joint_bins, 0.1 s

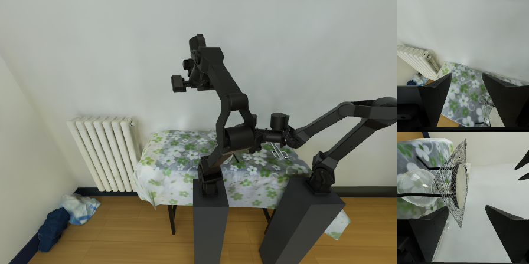R joints 51 75 18 48 -10 -91, 212 77 162, 48 86 -16, 9 14 99, 70. L joints 17 56 83 -61 1 0, 254 303 367, 80 23 -56, 27 -96 0, 60. Camera -411 289 520, 87 -2 -49, -3 -100 0

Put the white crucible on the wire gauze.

126 114 127 110 127 127 210 128 128 128 128 128 128 179
